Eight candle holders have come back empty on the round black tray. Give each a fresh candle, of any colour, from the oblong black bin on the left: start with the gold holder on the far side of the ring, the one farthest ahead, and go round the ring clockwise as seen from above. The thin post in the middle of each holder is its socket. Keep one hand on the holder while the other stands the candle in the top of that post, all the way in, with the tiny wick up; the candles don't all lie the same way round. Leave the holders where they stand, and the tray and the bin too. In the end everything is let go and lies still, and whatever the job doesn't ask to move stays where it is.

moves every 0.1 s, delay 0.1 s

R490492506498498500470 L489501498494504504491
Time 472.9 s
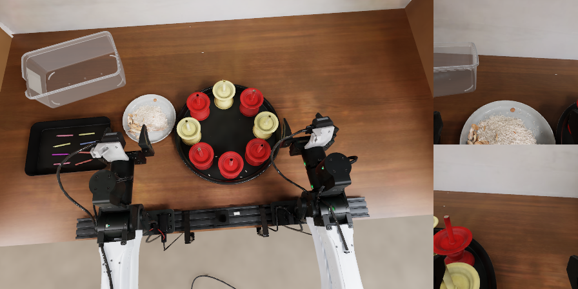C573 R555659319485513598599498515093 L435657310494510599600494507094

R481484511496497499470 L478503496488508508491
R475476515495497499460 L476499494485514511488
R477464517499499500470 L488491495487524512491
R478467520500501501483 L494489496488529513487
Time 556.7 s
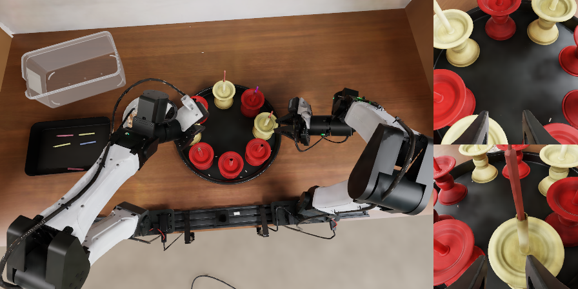C573 R541675319413546519527512596031 L484668318562568540553501415024

R506489495512497500500 L476472506508509503500
R506490489511498501500 L467475508507508505500
R504491492511498500500 L480475511510508503500
R499492488511498500500 L479478511510509504500
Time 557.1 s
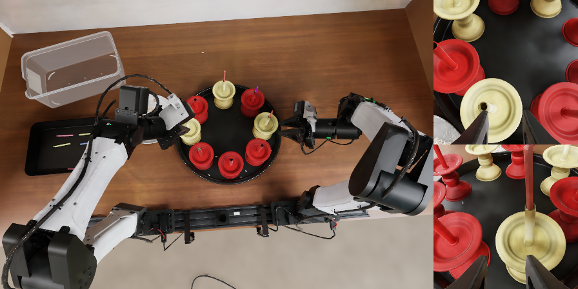C573 R543674316413545519526509596031 L473668316557575533549501413024

R494492483509499500500 L473481509507508505500
R492492478508499500500 L464483511507508507500
R495492486507500501500 L476481512510508504500
R494493487507500501500 L476482513510508506500
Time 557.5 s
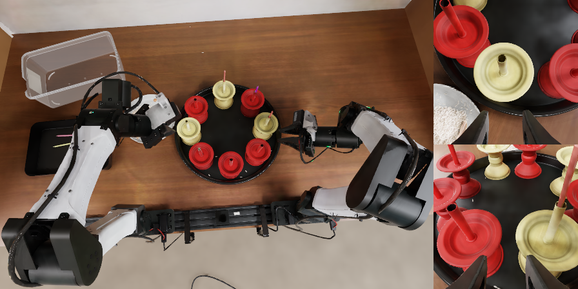C573 R542674310413546519525507597031 L463668315552581527545500411024

R491494486507500501500 L470484512507507508500
R489493482507500501500 L460487513506507510500
R492493488506500501500 L470487514508506508500
R487493493505500502500 L469488515508506510500
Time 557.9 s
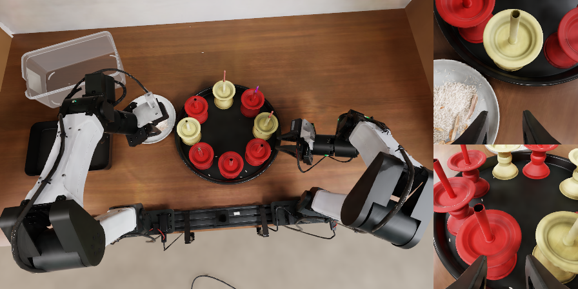C573 R540674304413546520525504597031 L453669315547586521540500408024

R482494495505499502500 L464489513506506511500
R477493494504500503500 L455491514505505513500
R481492495501501504500 L466491513507505510500
R488491497499502506500 L466491513506505511500
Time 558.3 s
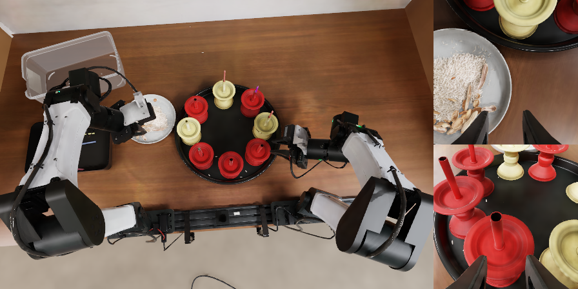C573 R536674302415548521523499597031 L442670315540591516536500407024

R493492500500502506500 L462491511504505512500
R494492501502501505500 L453493512503505514500
R494491501503500505500 L464492511505504512500
R495491501504499505500 L463493510505505512500
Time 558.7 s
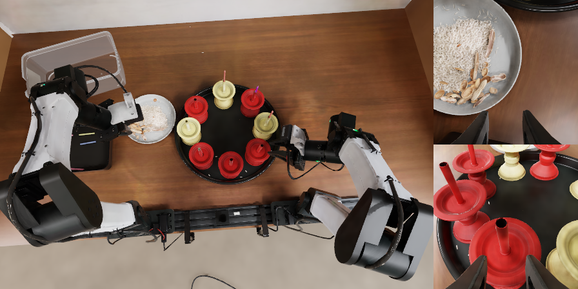C573 R535674301415548521526504597031 L431672315531595510531500405024

R496492501504499504500 L460493508503505513500
R497495500503499503500 L452494508502504515500
R498497500503499501500 L463493507503503512500
L462495507503504512500
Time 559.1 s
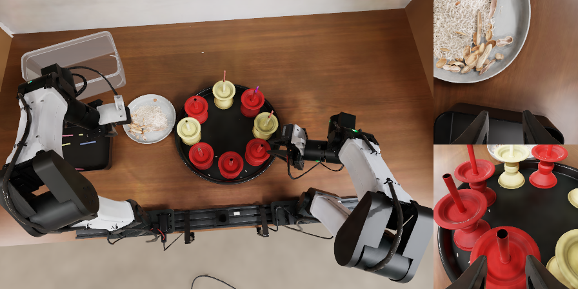C573 R534672301413544522526503597031 L419673315521598505527500404024

L459499507502504513500
L454502507501504515500
L454508507501504515500
L455512509502504516500
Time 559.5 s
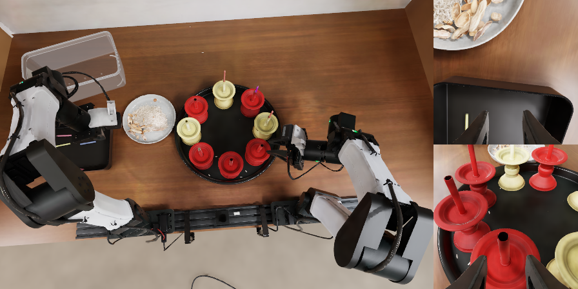C573 R533672301413543522525502597031 L409678313511599499523497403024

L458515508502503515500
L470510505501502511500
L476510501500502509500
L478510502501501508500
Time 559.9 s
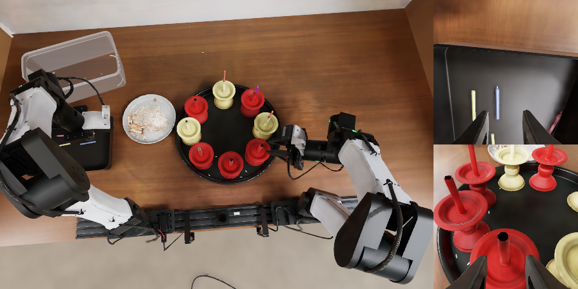C573 R533672301413543522525501597031 L398684314499600497519498402024

L479510502501501507500
L482508501500500506500
L484505502501500506500
L485503503502500505500
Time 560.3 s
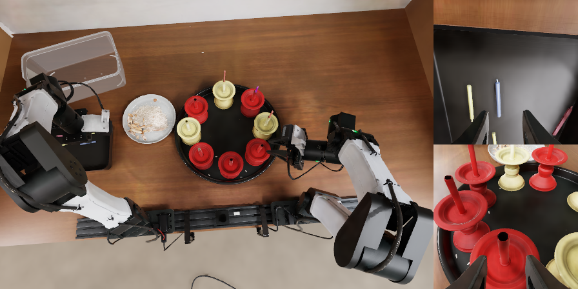C573 R533672301413543522525501597031 L394689314494600495517496402024

L486502503503499505500
L487501503503499504500
L488501503502499504500
L488502504502499504500
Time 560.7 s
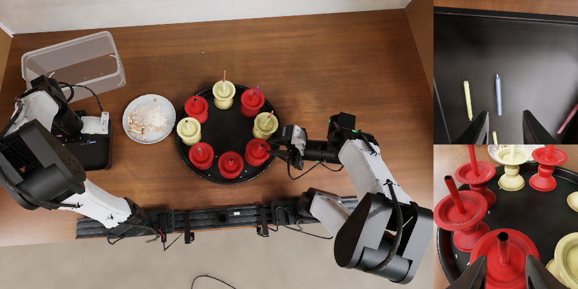C573 R533672301413543522525501597031 L391691314491599494516495401024

L490500504503499504500
L492497504504499503500
L493495503504499502500
L493494505504499502500
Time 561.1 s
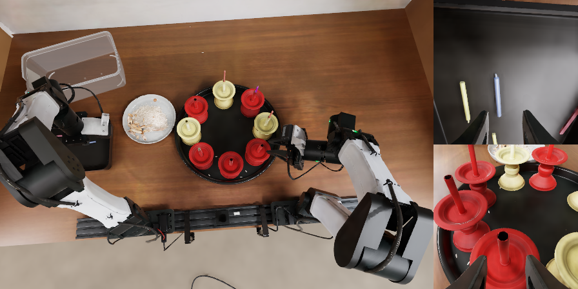C573 R533672301413543522525501597031 L390693313489599493515494401024

L493494505504498502500
L494494505504498502500
L495494505504498502500
L496494504503499502500
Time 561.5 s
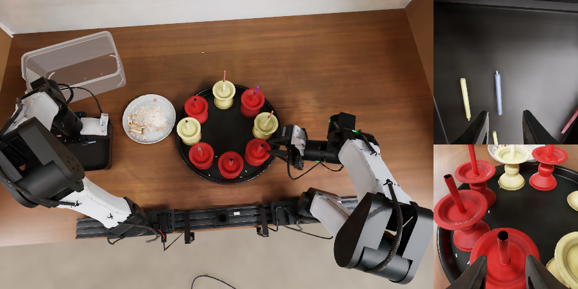C573 R533672301413544522525501597031 L389693314489599494516495401024

L498495503
L498495502
L499495502
L499496502
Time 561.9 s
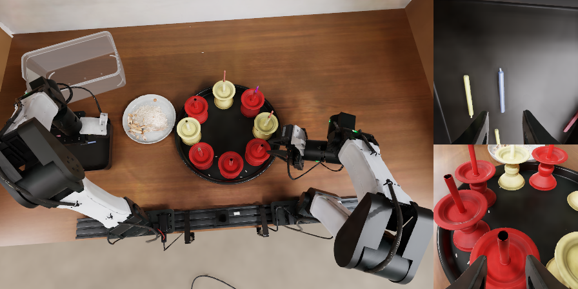C573 R533672301413544522525501597031 L389692314488599495516497401024

L499497501
hold
hold
R495504501 L499508501
R491508502 L499515501
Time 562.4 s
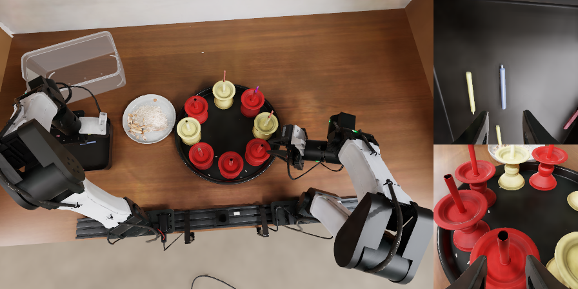C573 R533672301413544522524500597031 L388691315487599496516498401024

R488509500497501501500 L501521498
R490508499493502502500 L504524493497499498500
R492506499492503503500 L505524493496499497500
R494506500493503502500 L505523492495499497500
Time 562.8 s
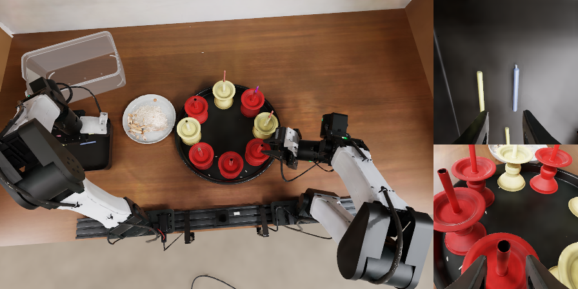C573 R530675302413543522522495597031 L387694316484599500516503401024

R494505500494503502500 L504522493496499497500
R495505500494502501500 L504522493496499497500
R495505500494502501500 L504522493496499497500
R496505500495502501500 L505521492496499497500
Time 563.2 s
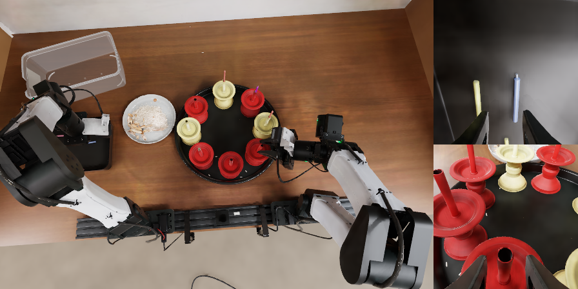C573 R528677302412543522523497597031 L387697316485599500517503401024

R497504499495502501500 L505518492496499497500
R499502499495502501500 L505515492496499497500
R500500500496502501500 L505513493496499497500
R500500501497502500500 L505513493496499497500
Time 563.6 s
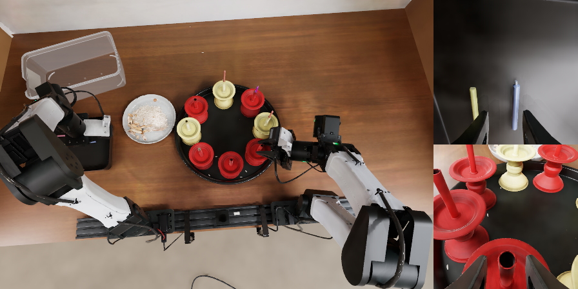C573 R527678302412543522524499597031 L387699316485599500517502401024

L505513493496499497500
L504510494496500497500
L502506497
L501502499
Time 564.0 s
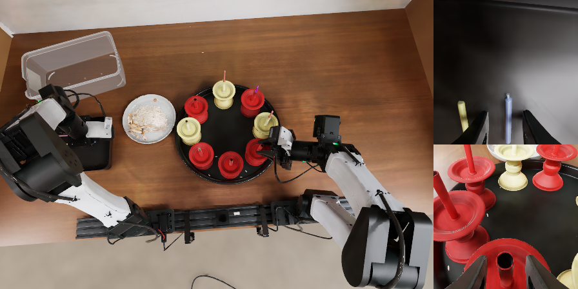C573 R527678302413544522525501597031 L388702315487599497518499402024

hold
hold
R500500500501499500476 L500501500500500500476
R500500500501499500476 L500501500500500500476
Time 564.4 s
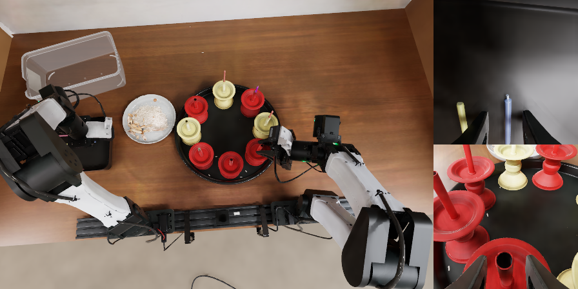C573 R527678302413544522525502597024 L388702315487599496518499402015

R500500500501499500490 L501501500500500500494
hold
hold
hold
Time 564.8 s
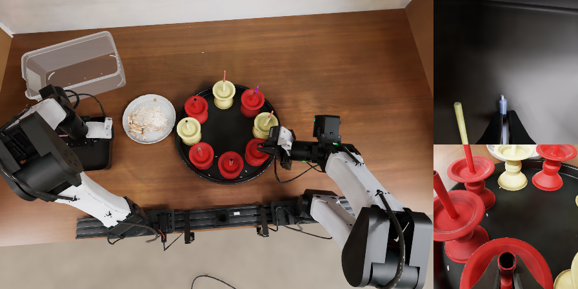C573 R527678302413544522525501597010 L388702314487599496518498402003

R500500500499500501505
hold
hold
hold
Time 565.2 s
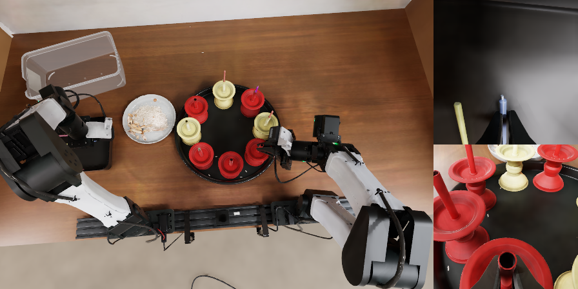C573 R527678302412543522524501597010 L388702314487599496518498402003

hold
L504478500499500495498
L507455499499501491498
L514436506502501487498
L518425515508501486498
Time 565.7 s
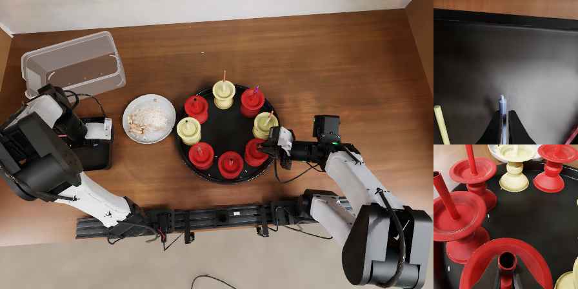C573 R526678302412543521524501597010 L392697310496599487518488402003

L527423516509502484498
L534425516510502482498
L543435517509503481498
L551443517509503480498
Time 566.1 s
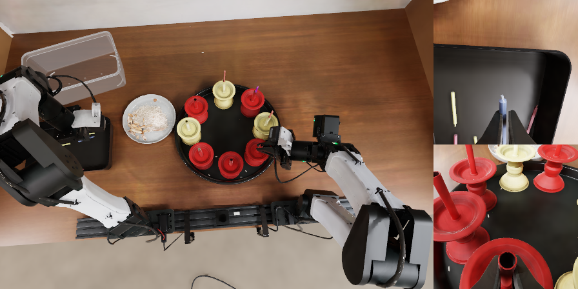C573 R526678302412543521524501597010 L400676310516598485517482403003

L554458519509503482498
L553469519509502483498
L551475516508500484498
L539478513507499488498
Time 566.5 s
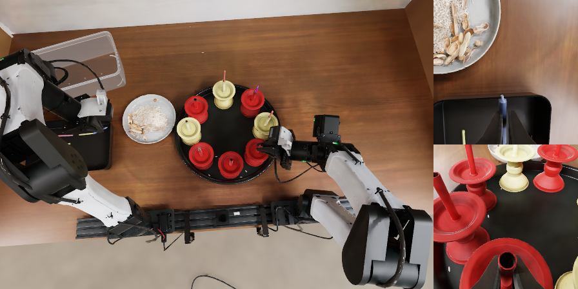C573 R526678302412543521524502597010 L415668314534593486510481402003

L539479510506499488498
L544479507505500487498
L551479506504500485498
L542481503504500488498
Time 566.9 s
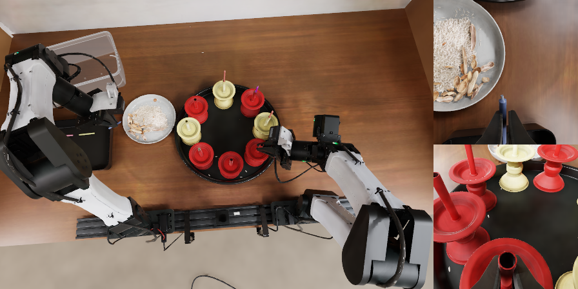C573 R526678302412543521524502597010 L426666317544589487508482402003

L542481500504499487498
L546481499503499486498
L552480499503500484498
L542481500504500487498
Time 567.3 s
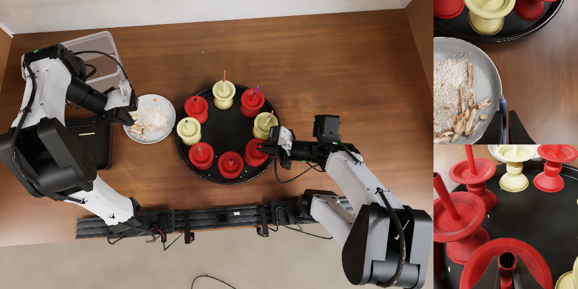C573 R526678302412543521524502597010 L438665317554583485505479402003

L541481499504499487498
L544481497504499486498
L551480494504499484498
L540481495504499486498
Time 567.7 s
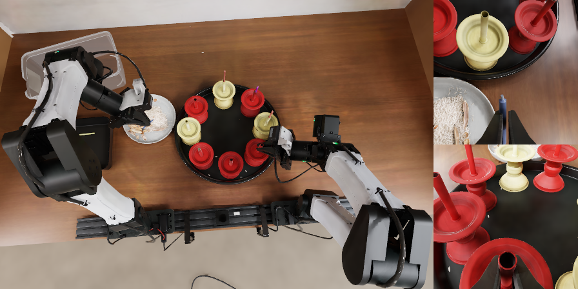C573 R526678302412543521524502597010 L451664316563576484502478402003

L540479493503499485498
L543479492503499485498
L549479488503500483498
L539479491503499486498
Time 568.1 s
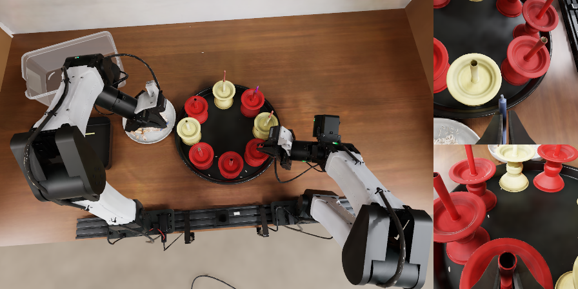C573 R526678302412543521524502597010 L463663314571568484499478402003

L539478492502498485498
L543478493502499484498
L549477491500500482498
L538478492499499485498
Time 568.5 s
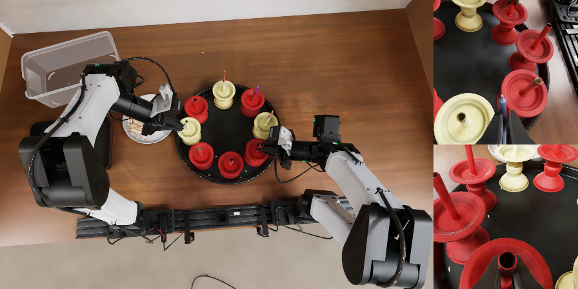C573 R526678302412543521524502597010 L475662312579560484496480402003

L538477493499499484498
L542477494499499483498
L549476492498500482498
L537476490496499485498
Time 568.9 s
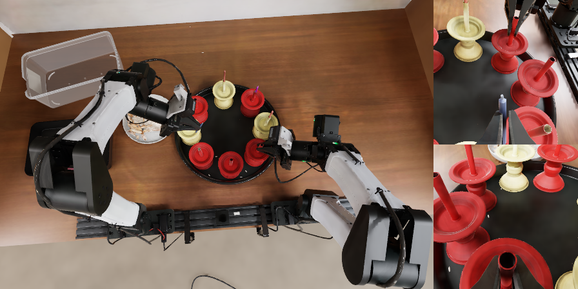C573 R526678302412543521524502597010 L487661313585550485493483402003

L536476488493499485498
L539477490494500484498
L546479487493501483498
L534480485490501487498
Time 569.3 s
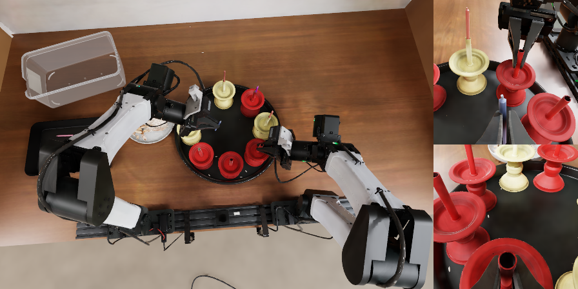C573 R526678302412543521524502597010 L500660314592538487491490401003

L531482481485502489498
L535484483488502488498
L539486481489503488498
L528492481484503493498
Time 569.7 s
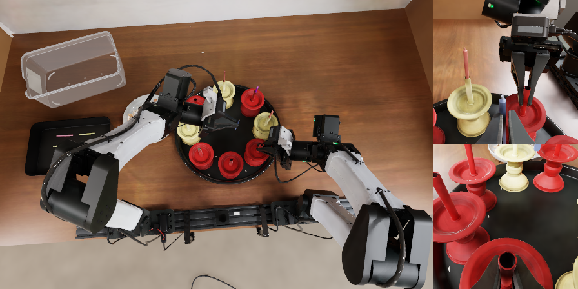C573 R526678302412543521524502597010 L513657313596523487488495401003

L522500482482502497498
L519502483486502498498
L519502483489502499498
L516501488492501500498
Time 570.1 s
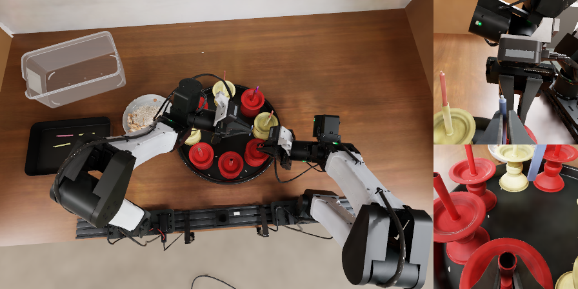C573 R526678302412543521524502597010 L521658309597515483485487402003

L514500492495499500498
L512499493497499499498
L511499494
L510500495
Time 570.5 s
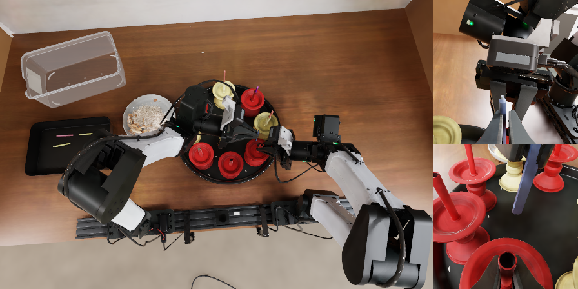C573 R526678302412543521524502597010 L525659306598512482484482403003

L510499495500500499498
L510498495
L508498495
L505496497
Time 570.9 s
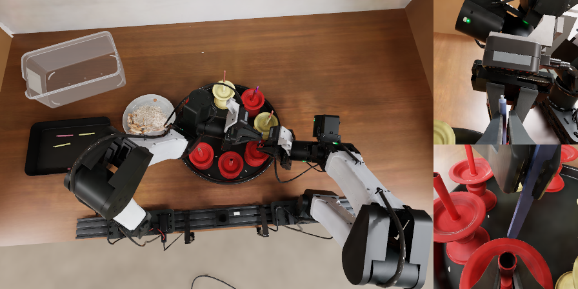C573 R526678302412543521524502597010 L527660305598512482484481403003

L504495498
L503494498
L503494498
L503494498
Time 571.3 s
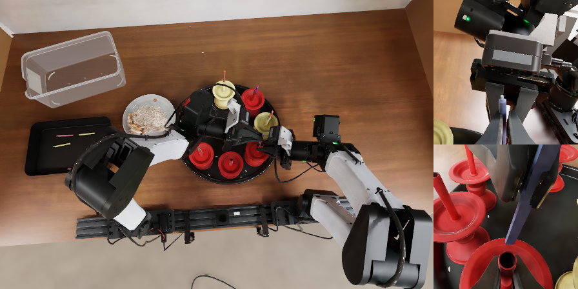C573 R526678302412543521524502597010 L528661305598512482485480403003

L502494499
L502494499
L501494500
L501494500
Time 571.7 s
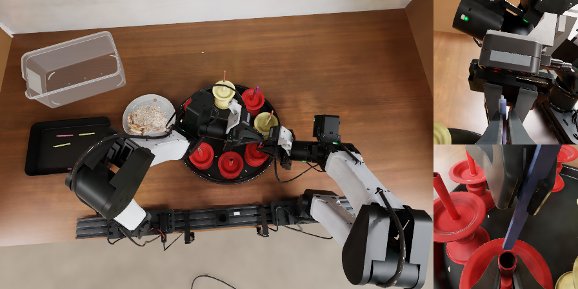C573 R526678302412543521524502597010 L528661304598512482484480403003

L500494501
L500495500
L500496501
L500498501
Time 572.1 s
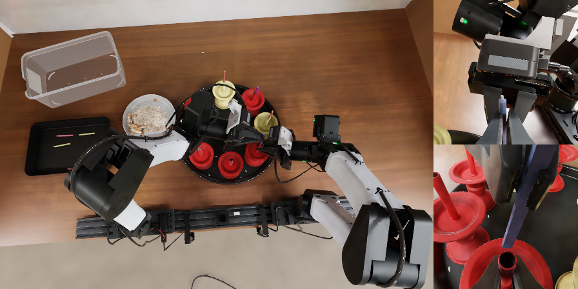C573 R526678302412543521524502597010 L528660304598512482484481403003

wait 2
L502501499
L503503498499501500498
L503505498
L502509499
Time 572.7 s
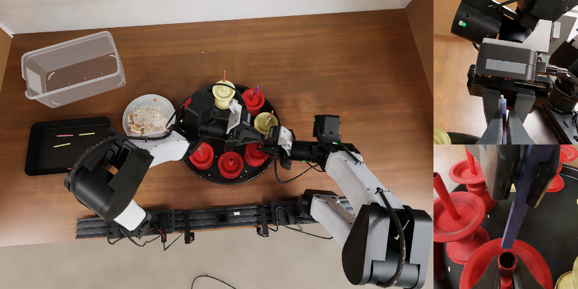C573 R526678302412543521524502597010 L529659304598511482484482403003

L501511500497500502498
L501514500495500503498
L501515500495500503498
L501516500494500504498
